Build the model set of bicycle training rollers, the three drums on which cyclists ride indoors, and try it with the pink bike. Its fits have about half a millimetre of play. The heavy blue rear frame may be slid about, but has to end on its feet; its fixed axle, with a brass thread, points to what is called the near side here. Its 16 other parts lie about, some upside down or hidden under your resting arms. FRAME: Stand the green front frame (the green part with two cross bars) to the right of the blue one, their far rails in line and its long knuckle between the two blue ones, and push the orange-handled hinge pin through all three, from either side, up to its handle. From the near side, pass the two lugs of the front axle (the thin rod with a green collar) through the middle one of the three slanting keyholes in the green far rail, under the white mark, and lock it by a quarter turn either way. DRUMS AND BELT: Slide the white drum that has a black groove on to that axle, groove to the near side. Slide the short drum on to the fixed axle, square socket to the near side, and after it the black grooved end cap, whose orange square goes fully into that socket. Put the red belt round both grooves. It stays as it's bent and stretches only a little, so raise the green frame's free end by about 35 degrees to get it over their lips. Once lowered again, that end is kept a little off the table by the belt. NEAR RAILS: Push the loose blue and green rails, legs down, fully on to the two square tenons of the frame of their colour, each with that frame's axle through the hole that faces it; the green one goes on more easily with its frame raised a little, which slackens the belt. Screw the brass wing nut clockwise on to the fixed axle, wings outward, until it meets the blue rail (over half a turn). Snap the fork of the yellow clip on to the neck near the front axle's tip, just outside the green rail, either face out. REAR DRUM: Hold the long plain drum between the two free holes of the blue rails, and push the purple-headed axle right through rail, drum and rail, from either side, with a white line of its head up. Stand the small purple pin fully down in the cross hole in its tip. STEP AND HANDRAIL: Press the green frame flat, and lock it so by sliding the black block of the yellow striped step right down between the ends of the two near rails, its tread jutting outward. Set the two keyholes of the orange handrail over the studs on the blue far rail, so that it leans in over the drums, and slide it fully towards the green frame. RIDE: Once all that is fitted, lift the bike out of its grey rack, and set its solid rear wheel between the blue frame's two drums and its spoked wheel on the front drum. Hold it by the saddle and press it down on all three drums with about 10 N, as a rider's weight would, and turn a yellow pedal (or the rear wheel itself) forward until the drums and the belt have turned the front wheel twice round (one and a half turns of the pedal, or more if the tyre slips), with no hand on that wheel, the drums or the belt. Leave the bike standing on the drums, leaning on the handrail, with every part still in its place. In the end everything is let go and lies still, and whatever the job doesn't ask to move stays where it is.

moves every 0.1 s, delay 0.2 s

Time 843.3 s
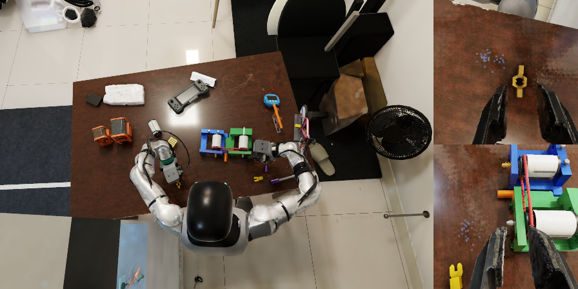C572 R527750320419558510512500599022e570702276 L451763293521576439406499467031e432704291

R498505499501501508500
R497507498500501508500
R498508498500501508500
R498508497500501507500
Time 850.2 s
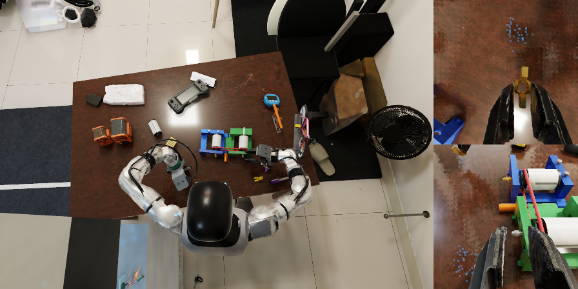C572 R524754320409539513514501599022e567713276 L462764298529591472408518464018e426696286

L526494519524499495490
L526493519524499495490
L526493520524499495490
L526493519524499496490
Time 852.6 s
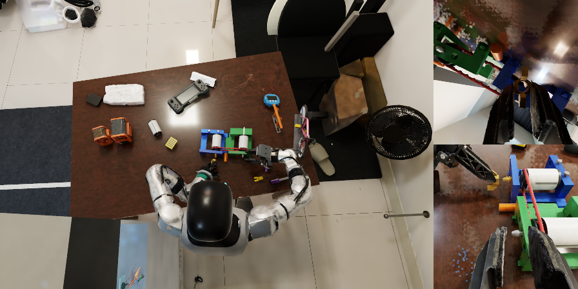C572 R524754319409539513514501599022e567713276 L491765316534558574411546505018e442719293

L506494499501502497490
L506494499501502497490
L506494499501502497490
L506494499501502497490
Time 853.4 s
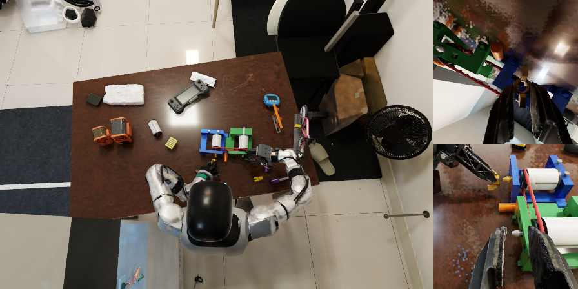C572 R524754319409539513514501599022e567713276 L491766316534558574411546505018e442719293

L506493499501502496490
L506494499501501497490
L505495499
L504496499
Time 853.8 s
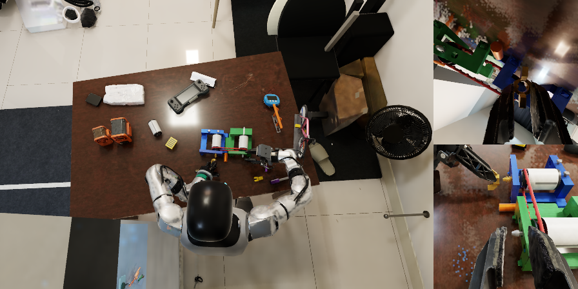C572 R524754319409539513514501599022e567713276 L491765316534558574411546505018e442719293

L503495500
L503496500501501498490
L503497500
L503498499
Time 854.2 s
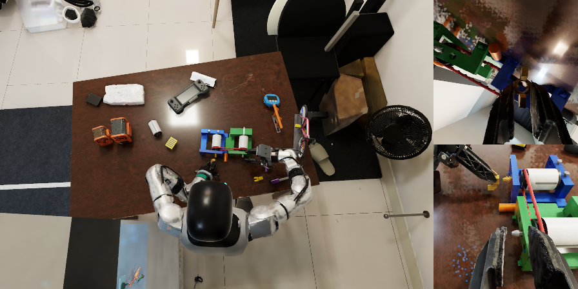C572 R524754319409539513514501599022e567713276 L490766316533558575411546505018e442719292

L505496499
L506494498501502497490
L508492498501502496490
L509491497501502496490
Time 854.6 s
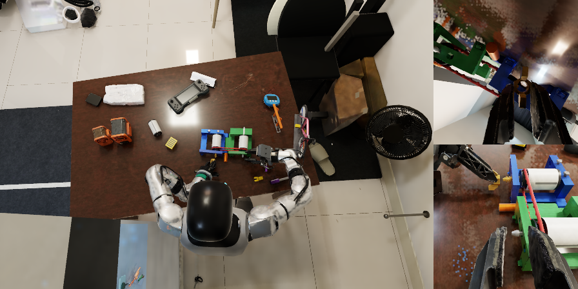C572 R524754319409539513514501599022e567713276 L490766316533558574411545504018e442719292

L509491498501502496490
L509491499502502496490
L508491500502502496490
L507491499502502496490
L507492500502502496490
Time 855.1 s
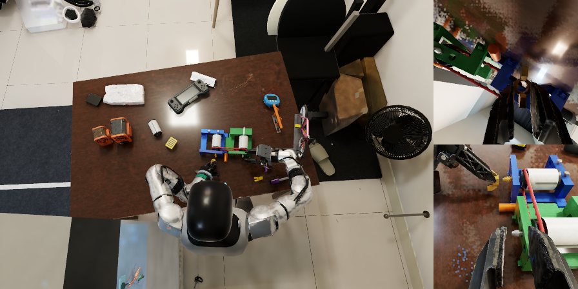C572 R524754319409539513514501599022e567713276 L490766316533558574411545504018e442719292

L507492500502502496490
L506492500502501496490
L506493500501501496490
L506493499501501496490
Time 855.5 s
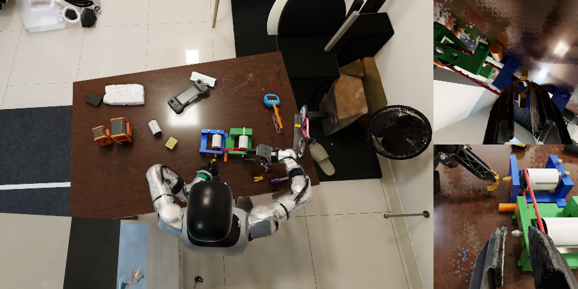C572 R524754319409539513514501599022e567713276 L491766316534558574411546505018e442719293

L506493499501502497490
L506493499501501497490
L506494499501501497490
L506494499501501497490
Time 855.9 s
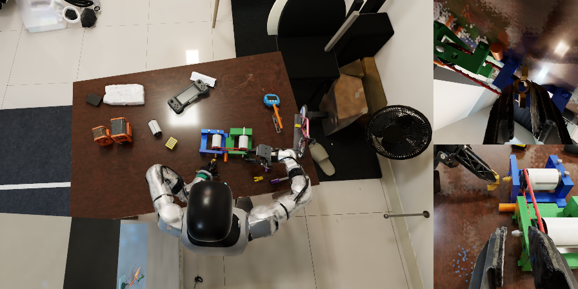C572 R524754319409539513514501599022e567713276 L491765316534558574411546505018e442719293

L506493500502502496490
L507493499502502496490
L506494499501501497490
L504496499
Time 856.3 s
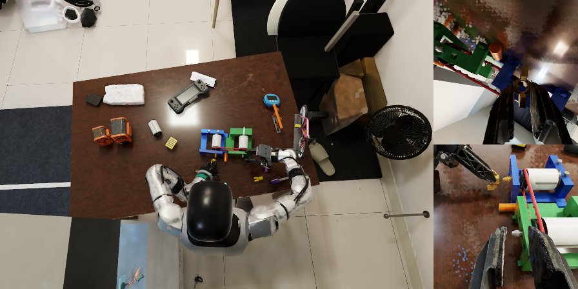C572 R524754319409539513514501599022e567713276 L491765316534558574411546505018e442719293

L503496499
L503497500501501498490
L503497500
L502498499500500499490
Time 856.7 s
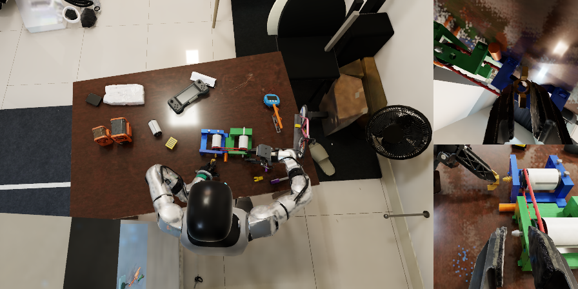C572 R524754319409539513514501599022e567713276 L490766316533558575411545505018e442719292

L505496498
L507494498501502497490
L509491498502503495490
L510489499502503494490
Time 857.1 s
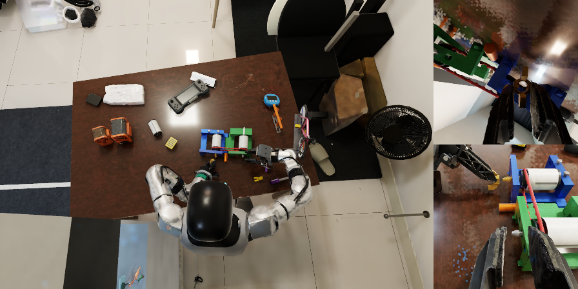C572 R524754319409539513514501599022e567713276 L490766316531559575410544503018e442719292

L510490498502503495490
L508492499501502496490
L507492500502502496490
L507492500501502496490
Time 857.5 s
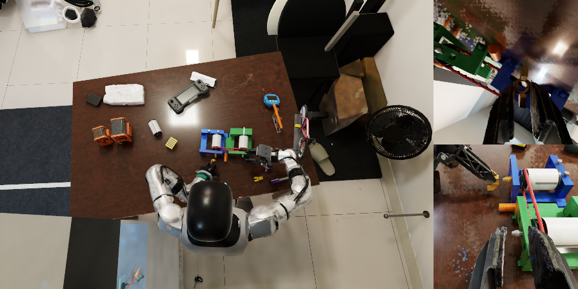C572 R524754319409539513514501599022e567713276 L490766316533558574411545505018e442719292

L507492500501501496490
L506493499501501497490
L506493499501501497490
L507492499502502496490
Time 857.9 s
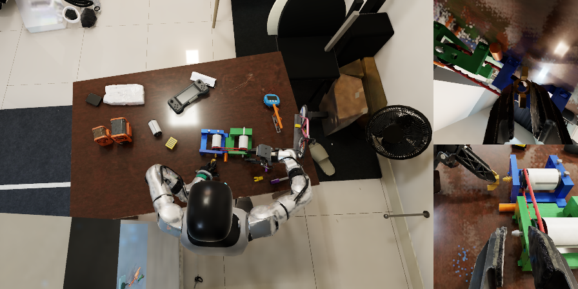C572 R524754319409539513514501599022e567713276 L491766316534558574411545505018e441719292

L507492499502502496490
L507492500502502496490
L507493499501501496490
L506493499501501496490
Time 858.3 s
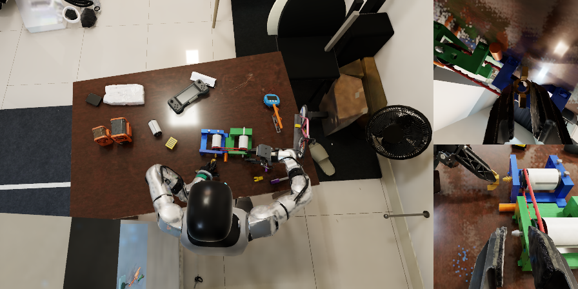C572 R524754319409539513514501599022e567713276 L491765316534558574411545505018e442719292

L506494499501501497490
L506493500501501496490
L506493499501502496490
L506493499501502496490
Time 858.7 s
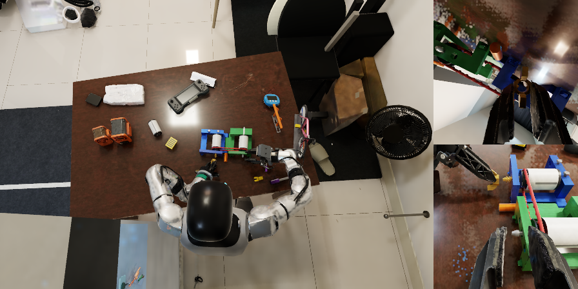C572 R524754319409539513514501599022e567713276 L491766316534558574411546505018e442719292

L505495499501501497490
L504496499501501498490
L503497499500500499490
L503497499
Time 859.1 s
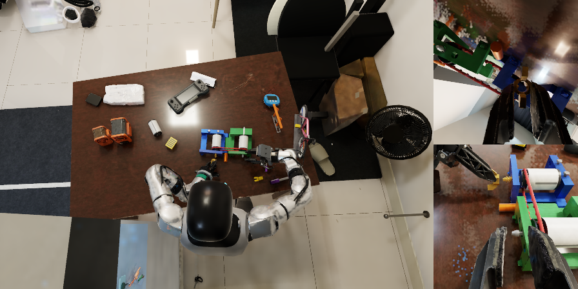C572 R524754319409539513514501599022e567713276 L491765316534557574411546505018e441719292

L503498499
L503498499500501499490
L505495499501501498490
L507493499501502497490
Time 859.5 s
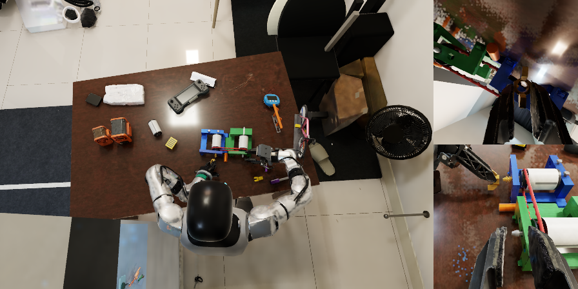C572 R524754319409539513514501599022e567713276 L490766316533558574411545504018e441719292

L509490499502502495490
L510489499503503494490
L510489499502502494490
L509491499502502495490
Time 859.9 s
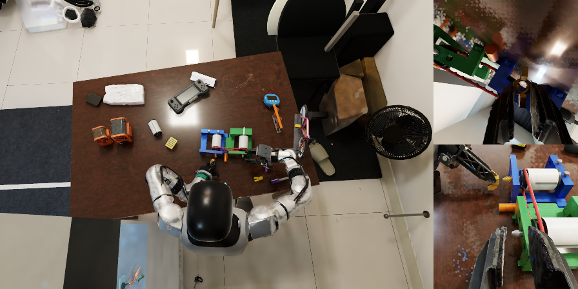C572 R524754319409539513514501599022e567713276 L490766316533558574411545504018e441719292

L507492499501502496490
L507493499501502496490
L507493499501502496490
L506493499501501497490
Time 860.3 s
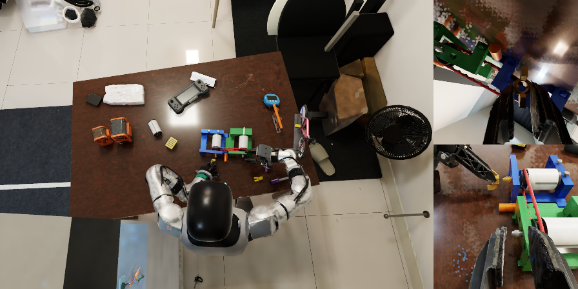C572 R524754319409539513514501599022e567713276 L490766316534558574411546505018e441719292

L506493499501501497490
L507493499501501497490
L508492499502502496490
L508492500502502496490
